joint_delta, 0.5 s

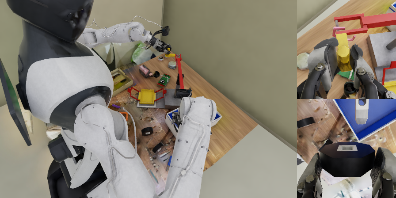R joints 36 3 -26 -127 -1 -15 72, 327 -304 278, 23 28 -93, 76 -65 0, 79. L joints 31 -53 -41 -75 29 -23 -32, 620 127 279, 58 -67 -47, -74 -67 4, 16. Camera -6 -477 919, 35 47 -81, 80 -60 0

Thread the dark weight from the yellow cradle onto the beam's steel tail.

R500472498521504513484460 L500499500500501512501495
